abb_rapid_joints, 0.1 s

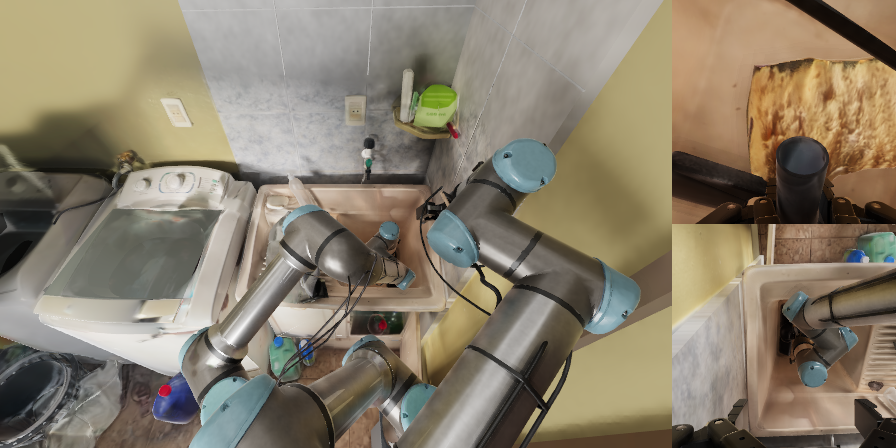R joints 45 -126 111 -95 -69 -41, 379 -265 854, 46 3 -89, 0 100 4, 88. L joints 45 -30 82 -150 -87 27, 625 -212 264, 13 -5 -99, 94 32 10, 36. Camera -75 -32 1354, 66 4 -75, 4 -100 -2
T_ROB_R: MoveAbsJ [45.4,-125.6,111.2,-94.8,-69.5,-40.6], vmax, fine, tool0;
T_ROB_R: g_MoveTo 87.6;
T_ROB_L: MoveAbsJ [44.6,-29.8,82.1,-149.7,-87.4,26.8], vmax, fine, tool0;
T_ROB_L: g_MoveTo 36.4;

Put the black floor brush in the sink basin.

T_ROB_L: MoveAbsJ [44.6,-29.2,82.2,-150.9,-87.0,26.8], vmax, fine, tool0;
T_ROB_L: g_MoveTo 62.7;
